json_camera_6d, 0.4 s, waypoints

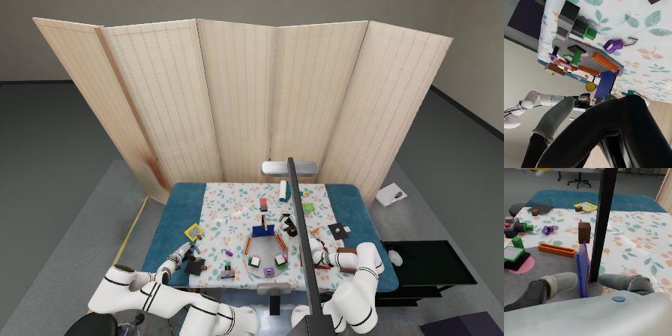R 163 324 1181, -91 25 34, 3 -76 65, 25, tips 2 95 114, -11 121 143, -15 84 77, -31 79 71, -50 84 67. L -269 449 1045, 88 18 44, -36 -37 86, 32, tips 26 94 122, 49 121 140, 39 79 81, 55 75 68, 71 79 61. Camera 1216, -1 -70 -72
{"right": {"position": [0.163, 0.324, 1.181], "rotation": [-0.423, -0.598, -0.681, 0.034, -0.762, 0.647], "gripper": 0.025, "thumb": [0.002, 0.095, 0.114], "index": [-0.011, 0.121, 0.143], "middle": [-0.015, 0.084, 0.077], "ring": [-0.031, 0.079, 0.071], "little": [-0.050, 0.084, 0.067]}, "left": {"position": [-0.269, 0.449, 1.045], "rotation": [-0.316, 0.912, 0.260, -0.358, -0.369, 0.858], "gripper": 0.032, "thumb": [0.026, 0.094, 0.122], "index": [0.049, 0.121, 0.140], "middle": [0.039, 0.079, 0.081], "ring": [0.055, 0.075, 0.068], "little": [0.071, 0.079, 0.061]}}

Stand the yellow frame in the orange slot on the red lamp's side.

{"right": {"position": [0.225, 0.330, 1.159], "rotation": [-0.428, -0.597, -0.679, 0.030, -0.760, 0.649], "gripper": 0.031, "thumb": [0.002, 0.096, 0.114], "index": [-0.011, 0.121, 0.143], "middle": [-0.015, 0.084, 0.077], "ring": [-0.031, 0.079, 0.071], "little": [-0.050, 0.084, 0.067]}, "left": {"position": [-0.285, 0.432, 1.117], "rotation": [-0.711, 0.580, 0.398, -0.073, -0.624, 0.778], "gripper": 0.038, "thumb": [0.025, 0.095, 0.121], "index": [0.049, 0.121, 0.140], "middle": [0.039, 0.079, 0.081], "ring": [0.055, 0.075, 0.068], "little": [0.071, 0.079, 0.061]}}
